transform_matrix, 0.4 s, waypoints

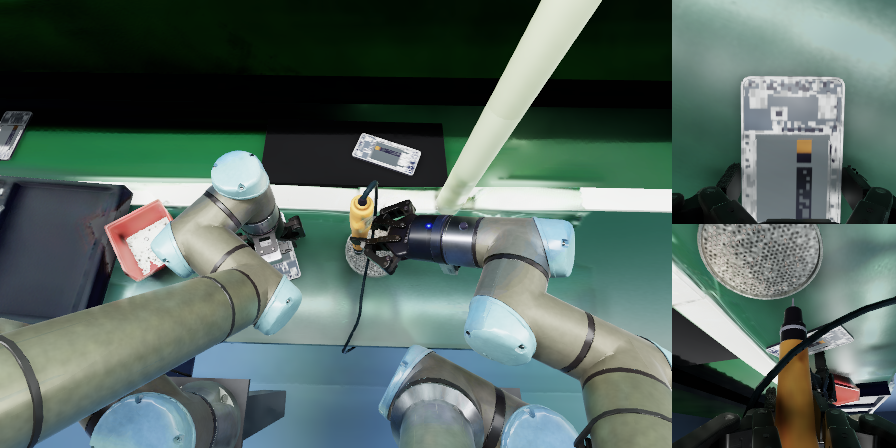R 330 -30 190, 28 78 -56, -94 34 0, 31. L 351 155 44, 1 0 -100, -34 94 0, 83. Camera 77 2 783, 41 2 -91, 3 -100 -1
right matrix: -0.194 -0.939 0.283 0.330 -0.521 0.343 0.781 -0.030 -0.831 0.004 -0.556 0.190; gripper: 0.031
left matrix: -0.941 -0.338 0.005 0.351 -0.338 0.941 0.000 0.155 -0.005 -0.002 -1.000 0.044; gripper: 0.083

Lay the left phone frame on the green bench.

right matrix: -0.195 -0.939 0.284 0.330 -0.521 0.344 0.781 -0.030 -0.831 0.005 -0.556 0.190; gripper: 0.000
left matrix: -0.941 -0.338 0.008 0.348 -0.338 0.941 -0.011 0.161 -0.004 -0.013 -1.000 0.062; gripper: 0.088
